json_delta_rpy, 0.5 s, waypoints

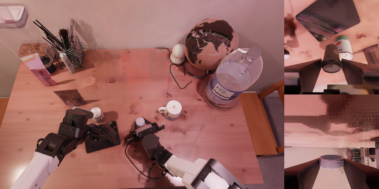R 398 2 55, 84 33 -42, -37 93 -1, 41. L 347 194 156, 45 -13 -88, 29 96 1, 35. Camera 150 6 865, 43 -2 -90, -2 -100 1

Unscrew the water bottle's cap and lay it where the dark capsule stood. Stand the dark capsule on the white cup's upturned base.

{"right": {"position": {"x": 1.0, "y": -0.7, "z": -25.4}, "rotation": {"roll": 0.5, "pitch": -1.0, "yaw": -0.4}, "grip": 0.00}, "left": {"position": {"x": 3.8, "y": -0.2, "z": 3.8}, "rotation": {"roll": -0.4, "pitch": -1.0, "yaw": 0.0}, "grip": 0.00}}
